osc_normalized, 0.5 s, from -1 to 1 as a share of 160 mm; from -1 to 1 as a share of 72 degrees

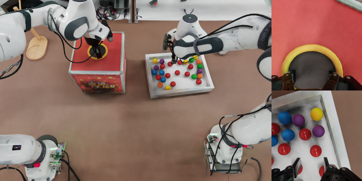R 511 -297 111, 0 0 -100, 97 -25 0, 51. L 484 176 263, 1 0 -100, -95 -31 -1, 61. Camera -73 23 1027, 38 -5 -92, -9 -100 2

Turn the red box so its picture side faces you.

[0.000, 0.000, 0.000, 0.000, 0.000, 0.000, -0.17, 0.003, -0.006, 0.005, 0.001, -0.002, -0.003, -0.05]
